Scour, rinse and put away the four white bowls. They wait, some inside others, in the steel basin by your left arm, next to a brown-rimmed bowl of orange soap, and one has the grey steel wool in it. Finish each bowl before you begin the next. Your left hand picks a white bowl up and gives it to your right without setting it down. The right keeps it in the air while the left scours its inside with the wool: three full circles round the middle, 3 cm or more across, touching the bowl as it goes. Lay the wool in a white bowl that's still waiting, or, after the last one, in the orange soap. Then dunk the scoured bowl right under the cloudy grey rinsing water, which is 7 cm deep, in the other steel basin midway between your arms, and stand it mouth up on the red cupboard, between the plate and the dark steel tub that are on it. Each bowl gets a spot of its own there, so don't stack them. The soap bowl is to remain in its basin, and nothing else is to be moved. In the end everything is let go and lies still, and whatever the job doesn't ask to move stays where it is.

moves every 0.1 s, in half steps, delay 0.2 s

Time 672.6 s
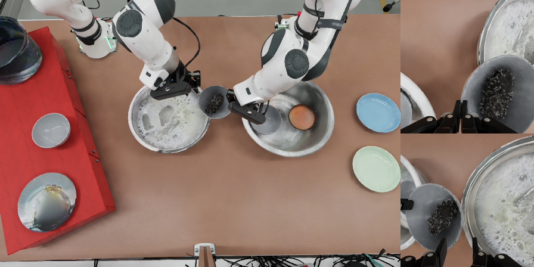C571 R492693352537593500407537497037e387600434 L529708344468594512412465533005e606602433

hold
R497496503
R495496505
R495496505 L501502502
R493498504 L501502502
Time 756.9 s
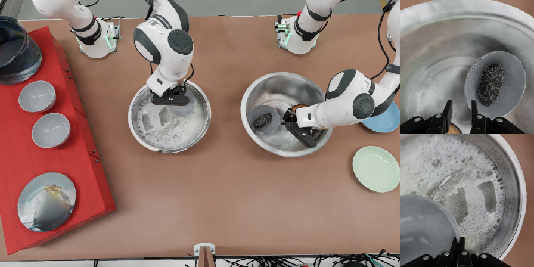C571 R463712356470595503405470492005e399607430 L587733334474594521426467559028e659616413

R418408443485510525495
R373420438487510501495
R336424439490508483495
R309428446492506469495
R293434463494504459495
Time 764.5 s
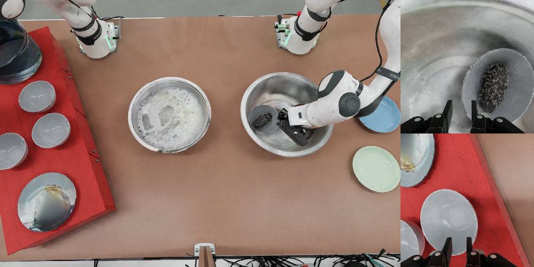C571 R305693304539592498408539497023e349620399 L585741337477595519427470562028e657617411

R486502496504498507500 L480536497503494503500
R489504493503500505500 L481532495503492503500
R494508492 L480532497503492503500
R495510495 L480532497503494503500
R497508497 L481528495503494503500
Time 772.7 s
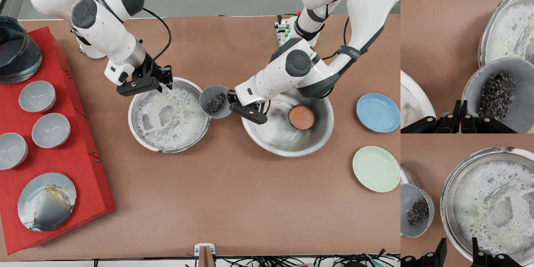C571 R472685352536593501407536495037e376596444 L529709343466593512412464531005e638611411

R588534471502506501500 L507496504
R560540466502506501500 L510496503
R543540464502506501500 L510498501
R530532464502506501500 L511500499
R526522465502506501500 L511500499e505498503
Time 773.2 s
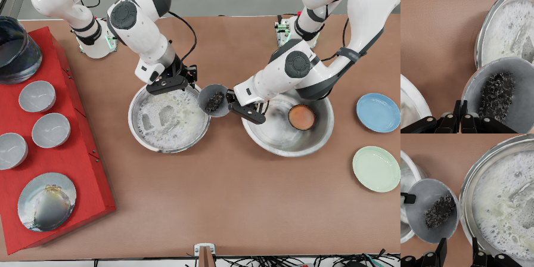C571 R489690355536593501407536495037e385599438 L528708344466593513412463531005e639612410

R523510469502506499500 L509500498e506500502
R520502470502506499500 L506500500
R520498470502506499500
R520498472502506499500
R520498472502506499500
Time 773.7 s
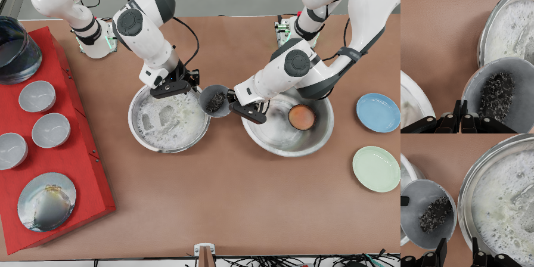C571 R490694354535594501407535495037e387600436 L529708344467594512412465531005e639612410

R518498472502506499500 L501502504
R517498473 L501502504
R514498477 L501504504
R506496483 L499504502
R500496492
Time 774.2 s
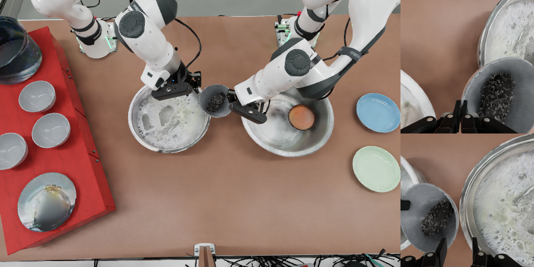C571 R492695352536593500407536497037e388601435 L530708344467594512412465531005e640612410

R496494501
R494494507
R496494507
R498496508
R498496508
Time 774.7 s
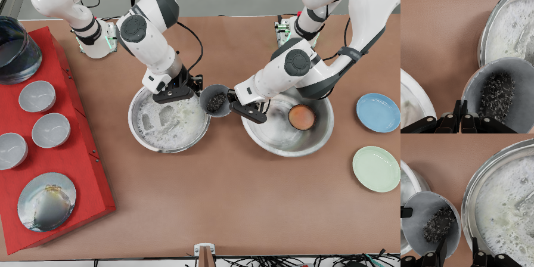C571 R493695349536593500407536498037e390602433 L530708344467594512412465531005e640612410

R496496507
R497496505
R497496505
R495498505
R497498505
R497500505
R497502505
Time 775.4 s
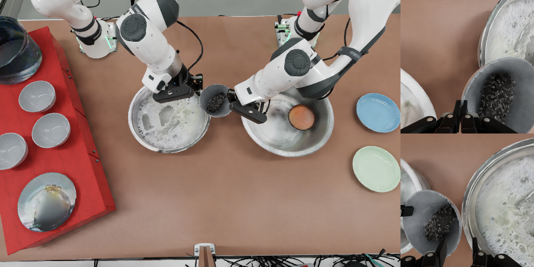C571 R493694350536593501407536498037e389602433 L530708344467594512412465531005e640612410

R497504503
R497504503
R498502501
hold
hold
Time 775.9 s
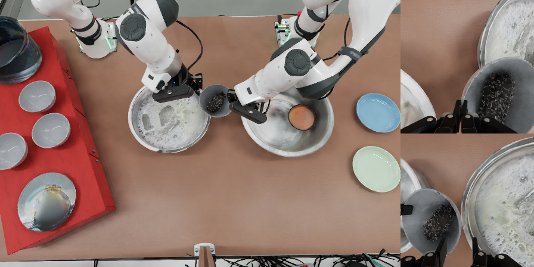C571 R493694350536593501407536498037e389601434 L530708344467594512412465531005e640612410

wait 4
R505506497
R507512496498500499500
R514522493496500499500
R519532490494500500500
R523544490494500500500
R526550488
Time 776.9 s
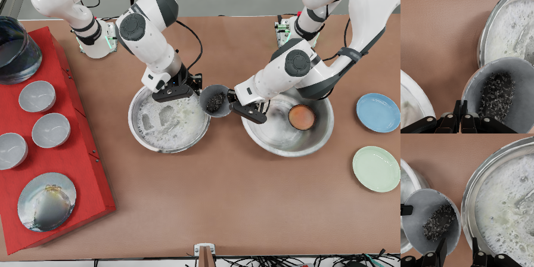C571 R493695350536593500407536498037e389601434 L530708344467594512412465531005e640612410

R524544488
R524542488
R524538488
R524534488
R521528489
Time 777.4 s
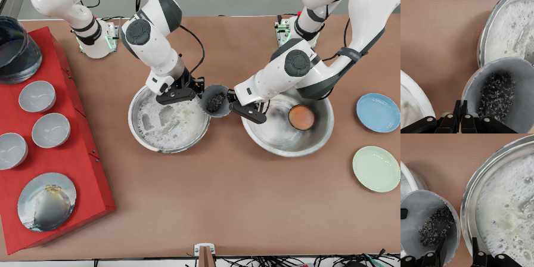C571 R495701350536593498407536498037e391602432 L529708344467594512412465531005e640612410

R521528489
R521526489
R523528490
R523524491
R523522491
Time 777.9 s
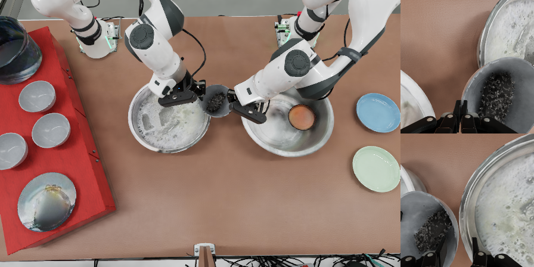C571 R496704350536593498407536498037e393603431 L529708344467594512412465531005e640612410

R521520491
R521516491
R519514490
R519512490
R519512490
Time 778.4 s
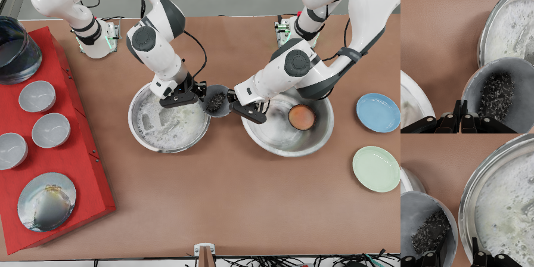C571 R497706350536593498407536498037e393604430 L529708344467594512412465531005e640612410

R519512490
R519510490
R515508489
R511502490
R504500491
R499498496
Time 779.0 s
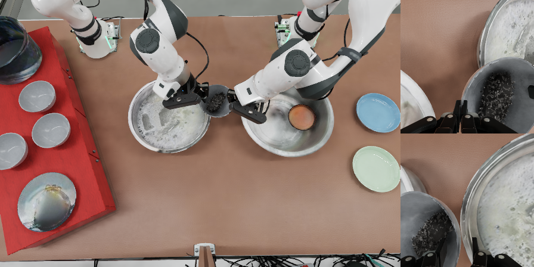C571 R499708350536593498407536497037e395605429 L529708344467594512412465531005e640612410

R496496499
R495496503
R495498505
R495498505
R495498505
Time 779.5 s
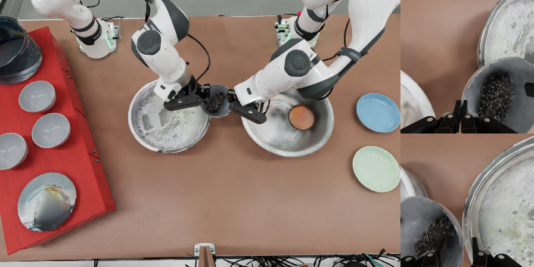C571 R500708348536593497407536498037e396606428 L529708344467594512412465531005e640612410

R495498505
R495498505
R495498503
R495498503
R495498503
R495496503
R495496503
R495498503
R496500501
R496502501
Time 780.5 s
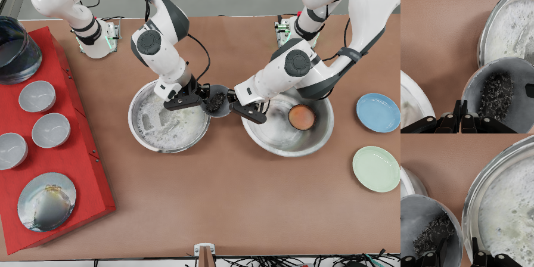C571 R500708349536593498407536497037e396606429 L529708344467594512412465531005e640612410

R496502501498500499464
R498502501498500499464
R498502501498500499466
R498502501498500499482
R500500500498500499495
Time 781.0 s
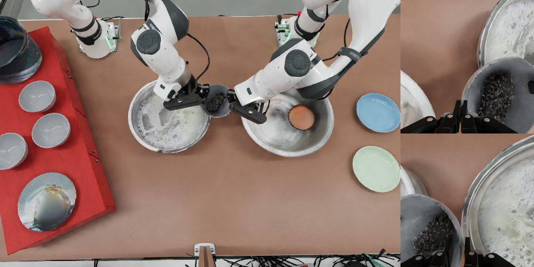C571 R499708349536593498407536497012e396606429 L529708344467594512412465531005e640612410

R502498501498500499495
R502500499498500499495
hold
hold
hold
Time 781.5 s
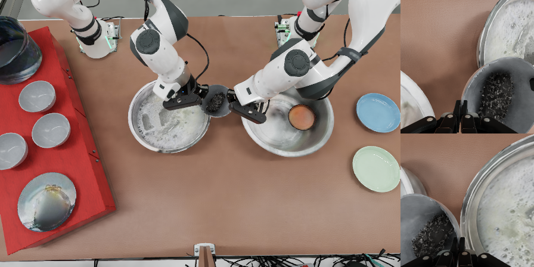C571 R499708349536593498407536497005e395605429 L529708344467594512412465531005e640612410

hold
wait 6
L502500501500500500519
L501500502500500500519
L501500502500500500519
L501502502500500500508
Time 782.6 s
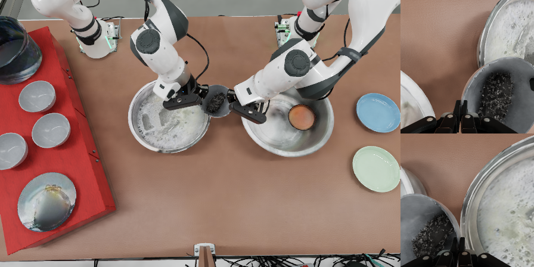C571 R499708349536593497407536496005e395605429 L529708344467594512412465531010e640612410

R499496496 L503502505
R499496496 L503502505
R499496496 L503502505
R499498496 L503502505
R499498496 L503502505
R499498496 L503502505
R499498496 L501502504
R499498498 L501500504
L501496502
L502484501
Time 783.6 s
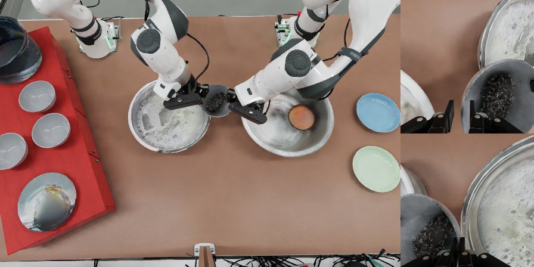C571 R499708349536593497407536496005e395605429 L530708344467594512412465531024e640612410

L504474499496500499500
L499466502486504498500
L495460505476508496500
L482466512458512493532
L472474513444516492532
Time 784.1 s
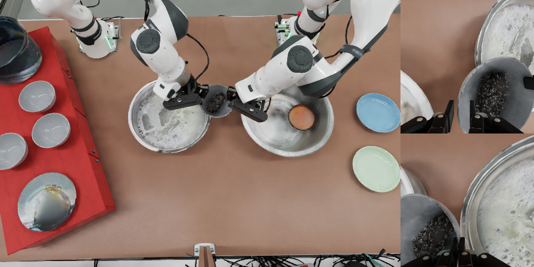C571 R499708349536593497407536496005e395605429 L529705344466593510412464532024e640611412

R502502501504500501495 L453480521434520491531e443438601
R501506502 L446484525428522490518
R501506502506500502495 L449492522430520490507
R504504499506500500495 L462500513435516489500
R505504497506500500495 L480516499447512488500
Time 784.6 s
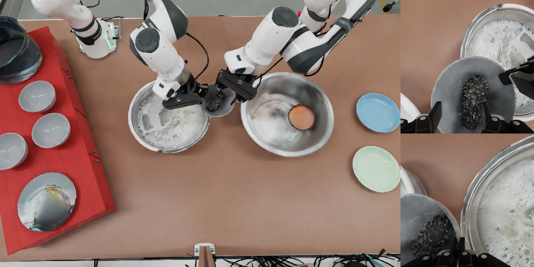C571 R498707349536593497407536497005e395605429 L520699349465592483417478551056e634603425

R507502496 L487526488457508489500
R507502496 L495532480471504492500
R508502500 L493530478480502497500
R508500502 L490526481488500499500
R505498503 L489528487e519518437
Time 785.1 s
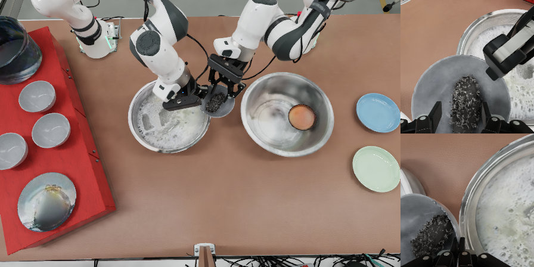C571 R498708348535594499406535498005e396606428 L516704352468586461420498560056e620598438

R503498505 L487530488e528522425
R501498504 L482534489503504505500
R499498504 L483534487507504506500
L481532485507502506500
L479522484505502505500e531532419
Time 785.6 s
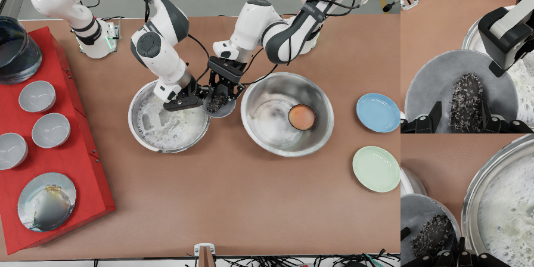C571 R499708349536593500407536499005e396606428 L517710351470585456420503560056e620599435

L477516486e535532422
R498496501 L481510485
R499494502 L483508485
R501492502 L487506486
R501492502 L489506487
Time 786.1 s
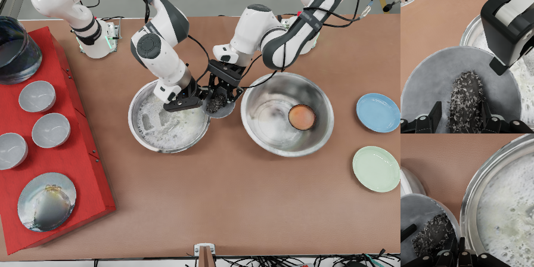C571 R499709349535594500406535498005e396606428 L516713351469584457420501560056e623601428

R501492502 L491504485
R501494502 L491504485
R501494502 L493504488
R499494502 L494506492
R499494502 L495508495
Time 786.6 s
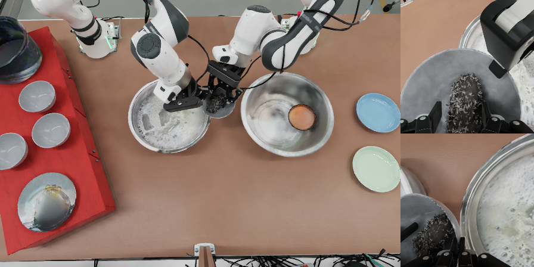C571 R499709348535594500407535498005e396606428 L515713350468584457420501560056e624602425

R499496502 L496508499
L498506501
R496500499 L497504505
R495500497 L496502507
R493502496 L498502508500502500460
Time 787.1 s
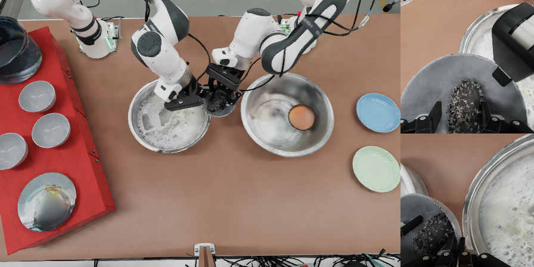C571 R500708349536593500407536497006e396606428 L515714349468585458420500560056e625604422

R493502496 L498502508500502500460
R493502496 L498502508500502500460
R494506498 L499500504500502500461
R496508501 L501500502500502500464
R496508501 L501500502500500500464
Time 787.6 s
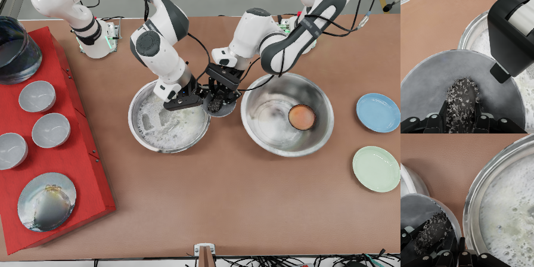C571 R500707349536593500407536498006e396606428 L514714349468585458420499560036e625604422

R496508501 L502500501500500500464
R496506499 L500498500
R498504499
L501496498
L501496498
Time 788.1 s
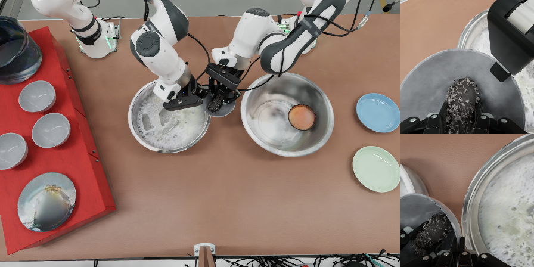C571 R499708349536593500407536498006e396606428 L514714350468585459420499561036e625604422

L501496498
L501496498
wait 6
L502498499
L502498499
L502498499
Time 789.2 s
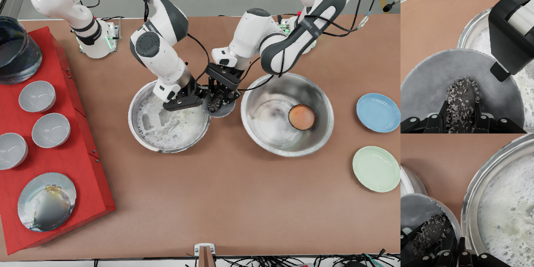C571 R499708349536593500407536498006e396606428 L514714350467585459420499560036e625604422

L502498499
hold
hold
hold
hold
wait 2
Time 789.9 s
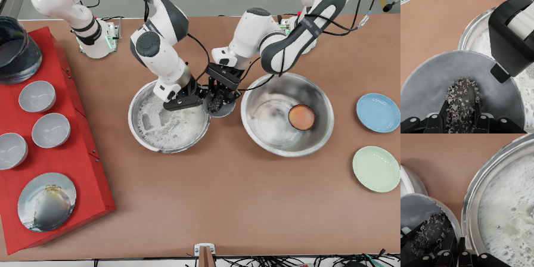C571 R499708349536593500407536498006e396606428 L514714349468585458420499560035e625603423

hold
L519486484495490505490
L537468468491480510490
L551468486488482513490e497470567
L559474511486488513490e481462598
L530488543491496512490
L498500562493502511490
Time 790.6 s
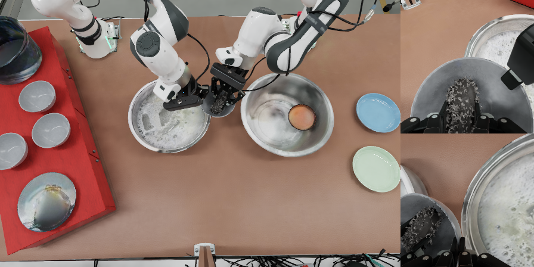C571 R499708349536593500407536498006e396606428 L517710347465582455418496556035e624602427

R497500497 L465510555500506506490
R494500490 L438514546507508506490
R493498486 L430520517513506505490e553550377
R495496486 L424526491519506505490e568576334
R497494489 L433514464524504502490
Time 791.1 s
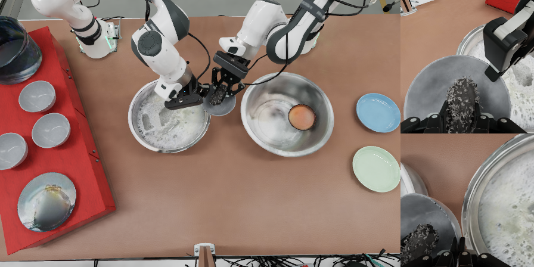C571 R500708351536593501407536497006e396606428 L515708354460578452419494558035e622599434

R502494494 L444500444527504501490
R506496502 L475494429523500498490
R510498509 L501488424517496496490e567572391
R510500511 L530492440507494496490e561548433
R508500510 L549494455501492496490
